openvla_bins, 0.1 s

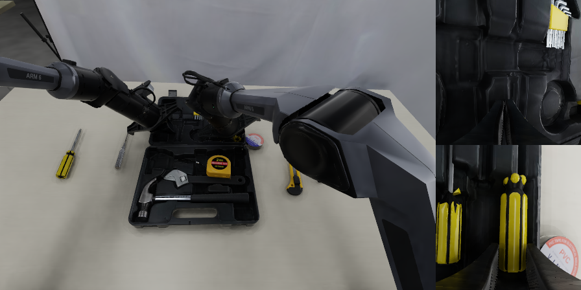R 50 -30 619, 34 27 90, 93 -27 -27, 21. L -133 -46 613, 45 32 83, 87 -35 -33, 0. Camera 472, 4 -66 -75

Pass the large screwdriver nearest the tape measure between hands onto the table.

129 125 124 130 127 128 0 128 128 128 128 128 128 0
